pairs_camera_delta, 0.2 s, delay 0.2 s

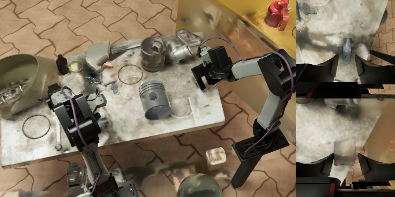R 252 -83 1552, -33 -6 94, 84 -49 26, 87. L -223 95 1414, 57 19 80, 46 73 -50, 58. Camera 1273, 1 -55 -84

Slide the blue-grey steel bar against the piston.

R: position x=+1 y=+4 z=+4 rotation rx=-2.3 ry=-2.4 rz=+1.2 grip=-3 | L: position x=-1 y=+13 z=+14 rotation rx=-0.2 ry=+0.3 rz=+0.5 grip=-2
